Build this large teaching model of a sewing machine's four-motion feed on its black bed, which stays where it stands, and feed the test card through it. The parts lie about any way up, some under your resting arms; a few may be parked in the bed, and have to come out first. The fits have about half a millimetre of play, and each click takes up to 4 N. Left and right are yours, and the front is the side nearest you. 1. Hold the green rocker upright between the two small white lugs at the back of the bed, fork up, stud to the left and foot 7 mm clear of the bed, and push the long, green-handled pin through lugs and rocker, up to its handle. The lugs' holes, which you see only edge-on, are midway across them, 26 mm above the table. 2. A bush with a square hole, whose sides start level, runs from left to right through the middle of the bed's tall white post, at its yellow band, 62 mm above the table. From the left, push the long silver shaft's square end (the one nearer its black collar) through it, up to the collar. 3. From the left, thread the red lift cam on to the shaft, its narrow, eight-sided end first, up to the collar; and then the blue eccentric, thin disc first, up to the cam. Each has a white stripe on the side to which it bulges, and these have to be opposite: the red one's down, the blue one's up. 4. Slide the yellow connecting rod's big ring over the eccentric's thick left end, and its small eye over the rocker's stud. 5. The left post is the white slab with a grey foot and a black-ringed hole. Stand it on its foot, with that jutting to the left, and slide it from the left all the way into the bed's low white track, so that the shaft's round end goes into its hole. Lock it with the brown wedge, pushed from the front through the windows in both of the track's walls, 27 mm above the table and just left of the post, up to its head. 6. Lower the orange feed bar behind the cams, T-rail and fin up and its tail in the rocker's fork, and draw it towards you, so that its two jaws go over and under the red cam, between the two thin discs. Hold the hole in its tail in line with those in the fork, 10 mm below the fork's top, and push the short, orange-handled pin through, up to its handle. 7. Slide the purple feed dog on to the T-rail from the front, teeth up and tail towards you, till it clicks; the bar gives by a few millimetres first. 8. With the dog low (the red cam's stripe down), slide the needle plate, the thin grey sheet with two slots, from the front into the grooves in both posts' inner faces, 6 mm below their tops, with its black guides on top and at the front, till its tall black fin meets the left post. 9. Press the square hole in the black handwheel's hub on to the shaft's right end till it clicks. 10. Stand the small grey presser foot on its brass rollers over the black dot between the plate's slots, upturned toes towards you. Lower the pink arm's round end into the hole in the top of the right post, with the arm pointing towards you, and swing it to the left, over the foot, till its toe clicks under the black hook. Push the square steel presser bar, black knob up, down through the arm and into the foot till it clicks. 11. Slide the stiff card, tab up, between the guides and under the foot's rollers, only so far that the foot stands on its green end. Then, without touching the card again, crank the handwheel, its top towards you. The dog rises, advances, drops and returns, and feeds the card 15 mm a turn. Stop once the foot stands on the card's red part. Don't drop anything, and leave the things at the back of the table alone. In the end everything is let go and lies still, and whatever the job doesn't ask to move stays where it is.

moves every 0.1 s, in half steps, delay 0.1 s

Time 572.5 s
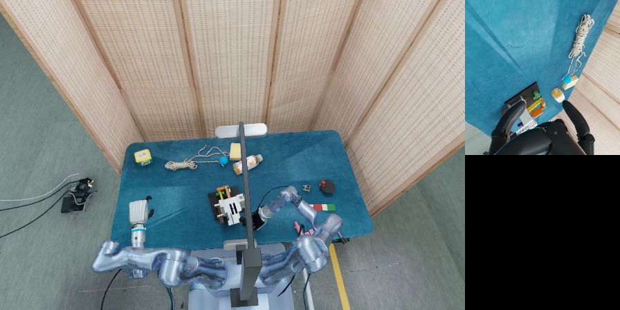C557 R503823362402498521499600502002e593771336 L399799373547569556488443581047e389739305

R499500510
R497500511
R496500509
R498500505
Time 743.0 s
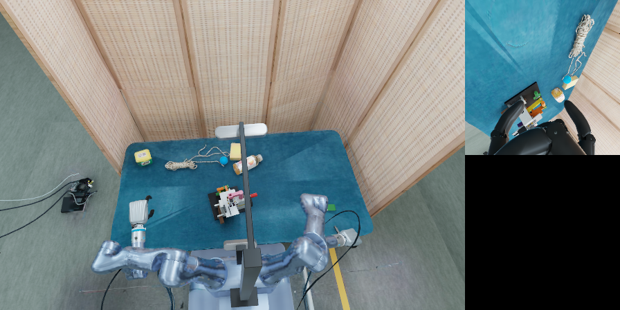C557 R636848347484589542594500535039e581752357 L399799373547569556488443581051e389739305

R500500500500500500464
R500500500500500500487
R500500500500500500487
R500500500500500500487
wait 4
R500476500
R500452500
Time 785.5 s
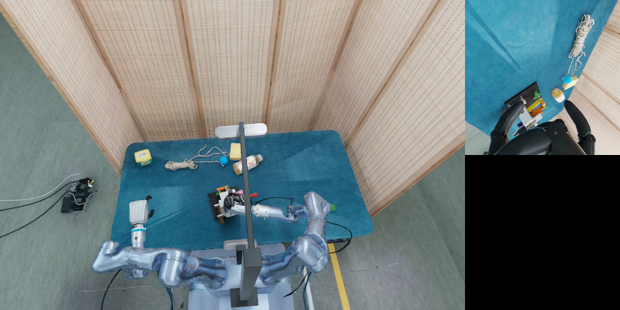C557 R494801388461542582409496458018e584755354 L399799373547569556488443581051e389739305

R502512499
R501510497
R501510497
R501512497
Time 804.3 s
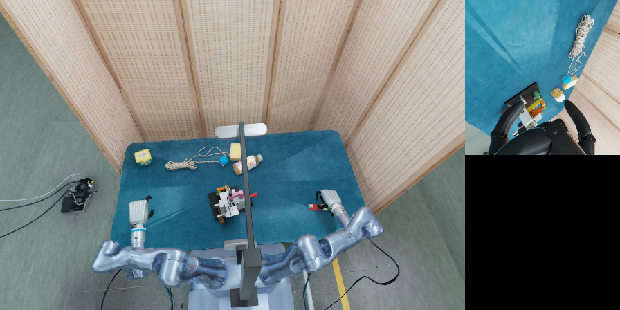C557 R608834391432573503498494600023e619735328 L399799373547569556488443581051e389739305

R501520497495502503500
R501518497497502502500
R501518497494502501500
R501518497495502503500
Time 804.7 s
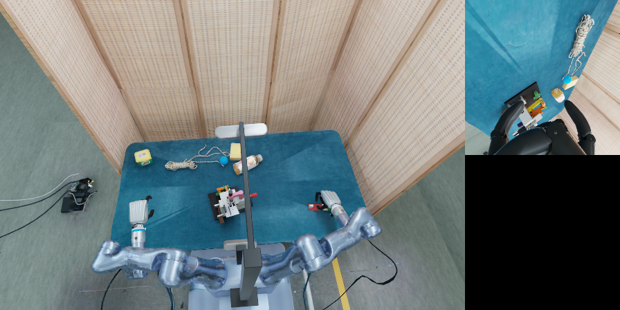C557 R608838390430571502501498600023e618737329 L399799373547569556488443581051e389739305

R502516499497502502500
R498512497
R498506497
hold
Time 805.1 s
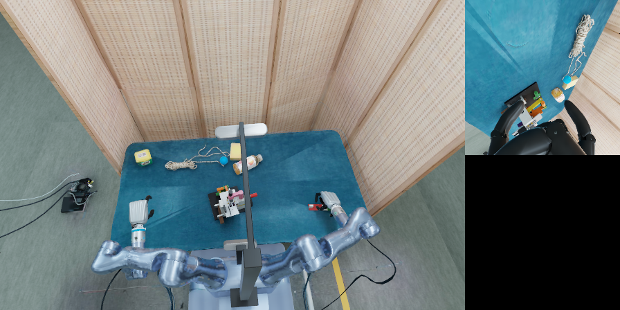C557 R609840390429571502502500600023e618738329 L399799373547569556488443581051e389739305

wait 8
R497506499
R493510499
R491510500
R492508502
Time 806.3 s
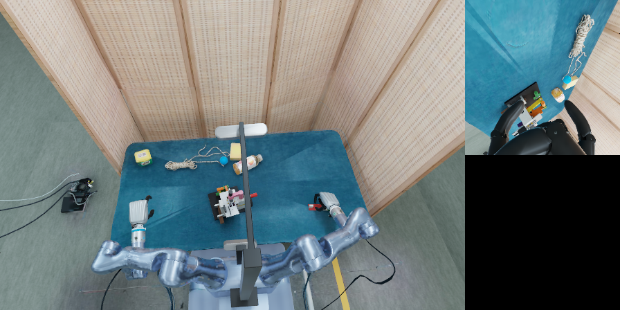C557 R607842390429571501501500600023e617740329 L399799373547569556488443581051e389739305

R492506502
R492506502
R490508503
R490510503
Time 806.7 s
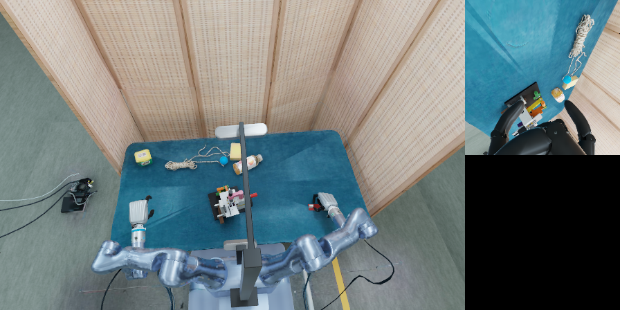C557 R606843390429571501502500600023e617741329 L399799373547569556488443581051e389739305

R490508503
R495504503
R495504503
R492506502
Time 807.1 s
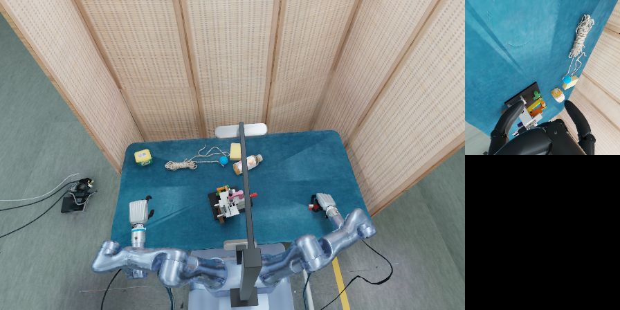C557 R604845390429571501502500600023e617743329 L399799373547569556488443581051e389739305

R493506504
R497502504
hold
R502498503
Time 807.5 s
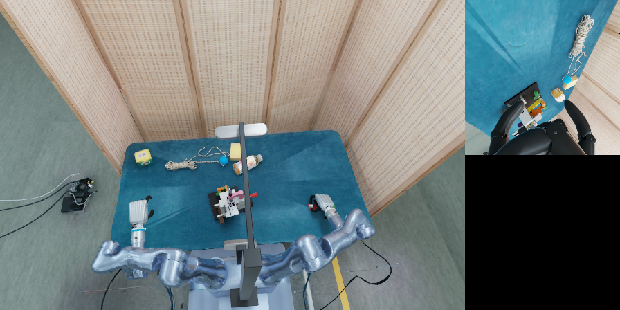C557 R603846390429571501502500600023e616744329 L399799373547569556488443581051e389739305

R502498503
hold
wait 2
R500500500500500500474
R500500500500500500474
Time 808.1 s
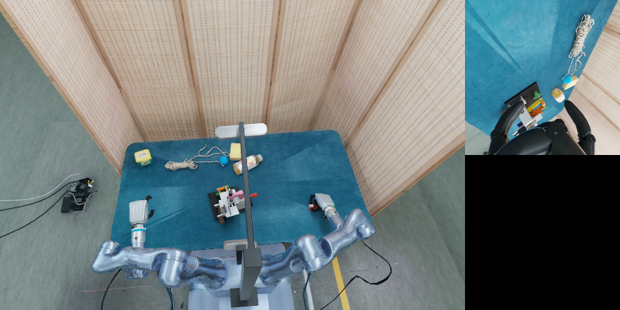C557 R603846390429571501502500600016e616743329 L399799373547569556488443581051e389739305

R500500500500500500493
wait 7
R500476500
R500452500
R496428500500496500496
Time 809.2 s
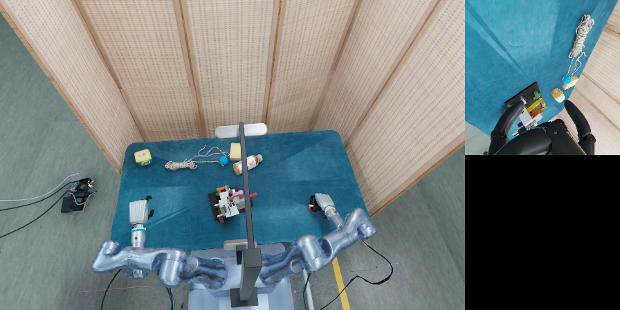C557 R602843390429571501502500600009e617740329 L399799373547569556488443581051e389739305

R487420493499490498496
R465442483498478497496
R450470471497468495496
R457488476496476497496
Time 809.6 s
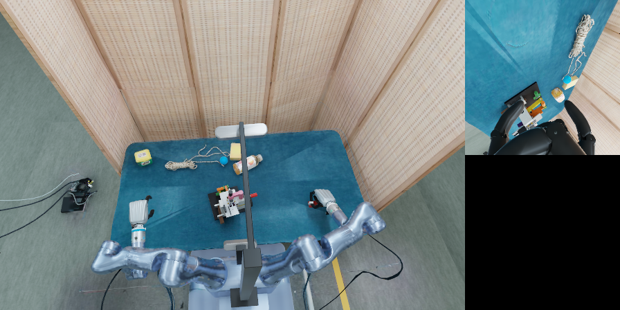C557 R596830387431572490488502599009e618727330 L399799373547569556488443581051e389739305

R458486478496476497496
R449484469495470496496
R457488476496476497496
R460488477496476497496
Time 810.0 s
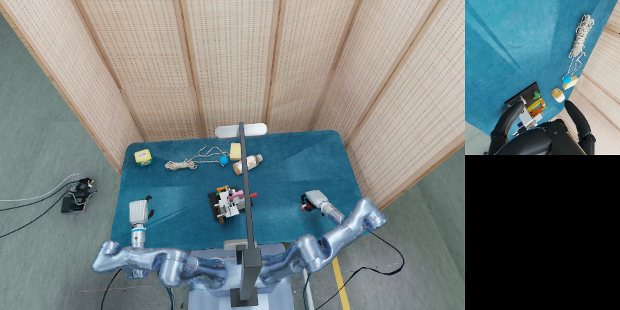C557 R587828383434572478473504596009e617723332 L399799373547569556488443581051e389739305

R449484469495468496496
R457486476496474497496
R460488477496476497496
R450486468495470496496
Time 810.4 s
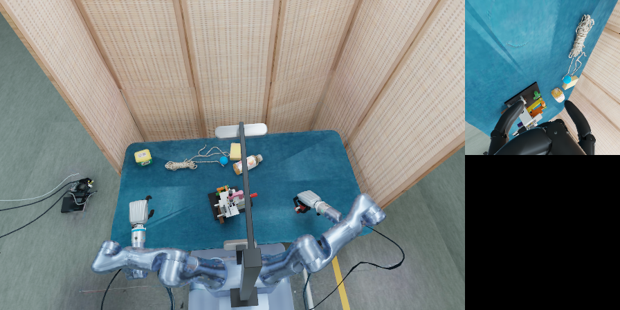C557 R579825378441573465456507589009e615718335 L399799373547569556488443581051e389739305

R458486478499476498496
R461488478498476497496
R449486469495470496496
R455486477496474497496
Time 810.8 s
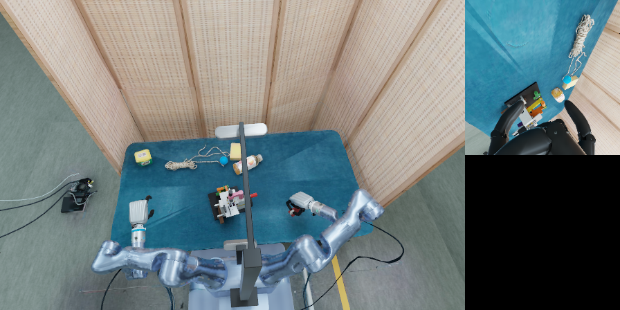C557 R569822373450573453440510579009e612715338 L399799373547569556488443581051e389739305

R461488476496476497496
R451486470495470496496
R457486476498476497496
R461486478498476497496
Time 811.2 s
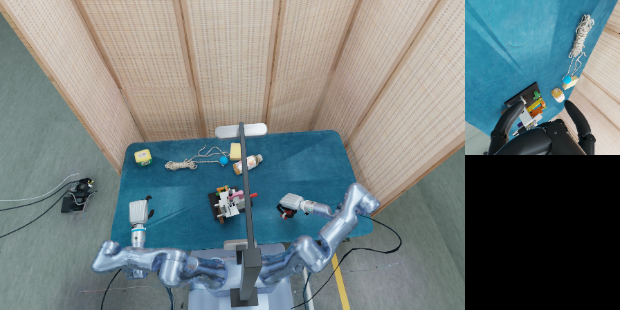C557 R558819368462573443425512565009e607710342 L399799373547569556488443581051e389739305

R450486471495470496496
R456486479496474497496
R461488476498474497496
R454486471497470495496
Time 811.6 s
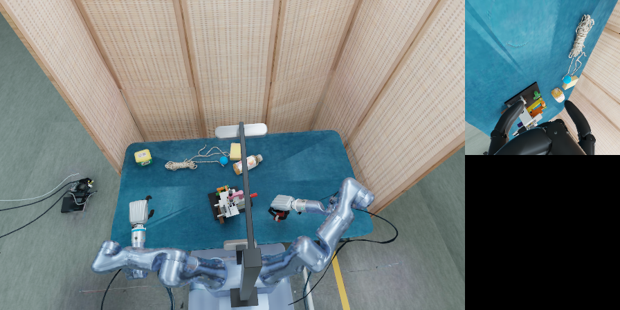C557 R550817363475572435415516550009e601706346 L399799373547569556488443581051e389739305

R457486476496476497496
R461488478498474497496
R450488468495468496496
R456488474496474497496
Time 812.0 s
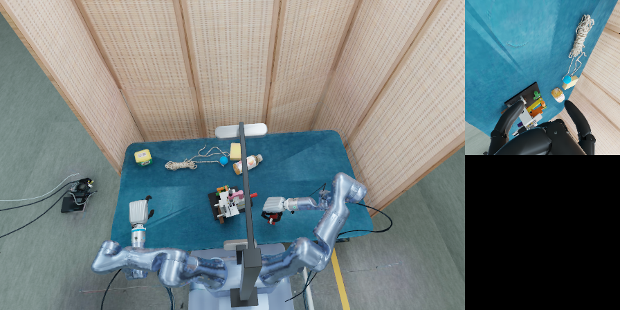C557 R539813358490570430407518532009e594703350 L399799373547569556488443581051e389739305

R459490475498476497496
R451488470497470495496
R456488474497474499496
R460488477498474497496
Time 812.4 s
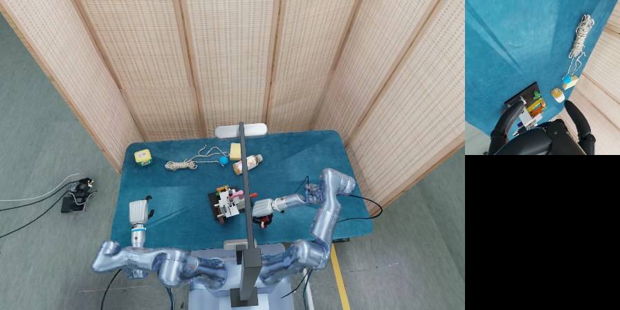C557 R530811353504569428403520514009e584700354 L399799373547569556488443581051e389739305

R450486473497470495496
R457488476499474498496
R460490477496474497496
R450486473495470496496
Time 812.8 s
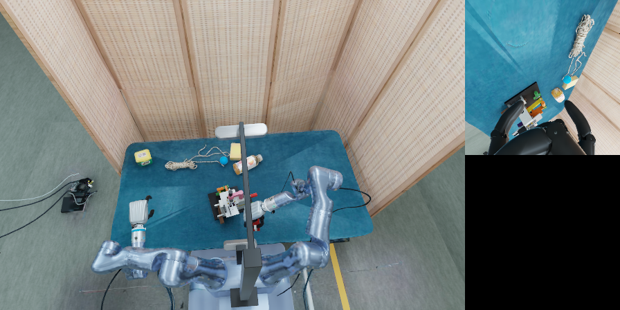C557 R521808349518567428403523497009e574698356 L399799373547569556488443581051e389739305

R457486476499472498496
R466492480499478498496
R466494480498478497496
R465492478496478497496
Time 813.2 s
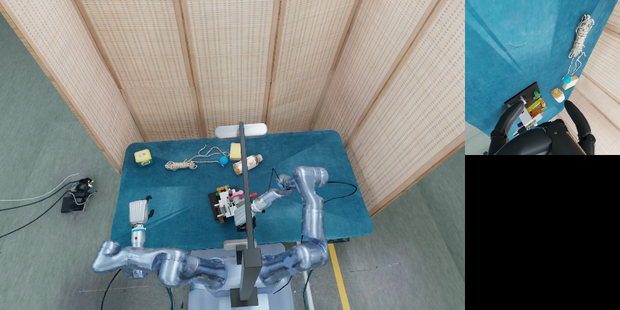C557 R512806344532565431405524479009e562697357 L399799373547569556488443581051e389739305

R473494485499482498496
R487508493499490498496
R495516498
R498518501
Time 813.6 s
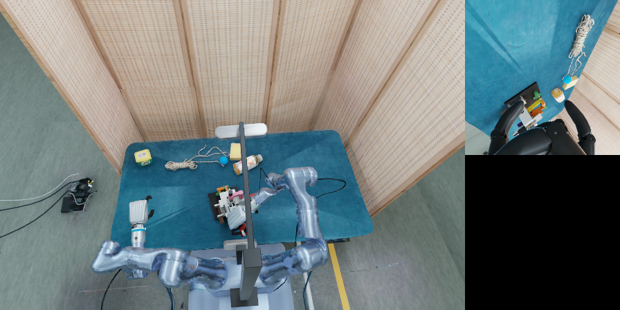C557 R508807343538564433407525472009e556698358 L399799373547569556488443581051e389739305

R498516501500498500496
R497514502
R498514501
R498514501
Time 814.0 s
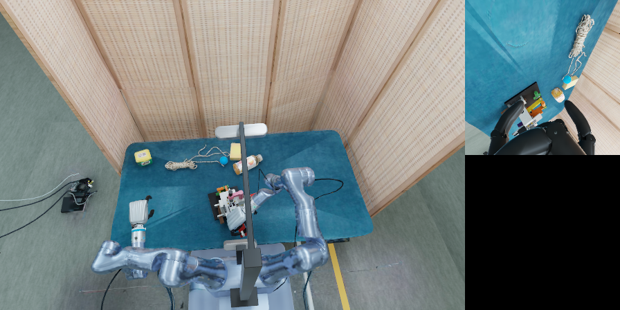C557 R508809343538564434408525471009e555701359 L399799373547569556488443581051e389739305

R498510501
R498504501
hold
hold
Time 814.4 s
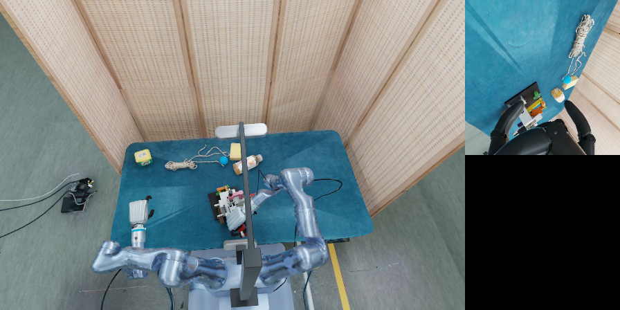C557 R507811343538564434408525471009e554703359 L399799373547569556488443581051e389739305

hold
R500506500502498499496
R501514502
R499516503
R499516503
R495512503
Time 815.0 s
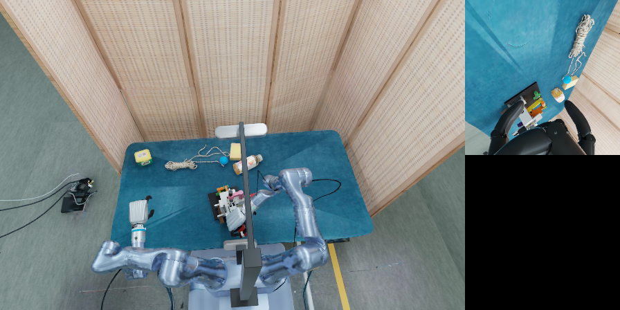C557 R507813344539565435408525470009e554704360 L399799373547569556488443581051e389739305

R492508502
R490504503500500504496
R490502503499500510496
R496502505495502516496
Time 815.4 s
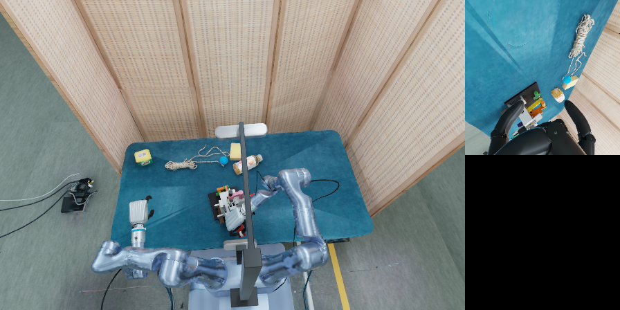C557 R506815345538566435408523470009e554707361 L399799373547569556488443581051e389739305

R502502503492502523496
R505504504490502524496
R506504503490502524496
R504502507493500516496
